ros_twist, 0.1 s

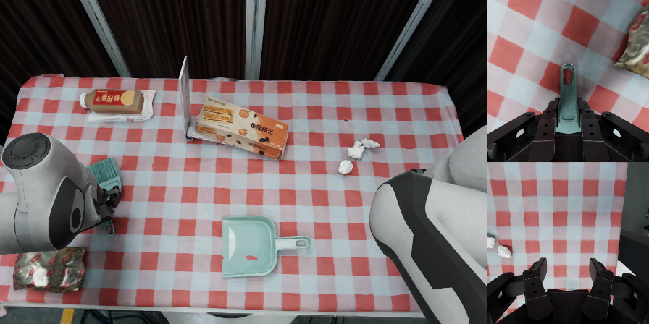R 360 -352 203, 0 0 -100, -100 -3 0, 55. L 391 270 43, -2 -1 -100, -46 89 0, 20. Camera 176 -57 872, 40 1 -92, 4 -100 1

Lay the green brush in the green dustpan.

right_twist: {linear: {x: 0.000, y: -0.003, z: 0.003}, angular: {x: 0.00, y: 0.00, z: 0.00}}
right_gripper: {position: 0.055}
left_twist: {linear: {x: -0.010, y: -0.082, z: 0.084}, angular: {x: -0.03, y: 0.01, z: 0.26}}
left_gripper: {position: 0.000}
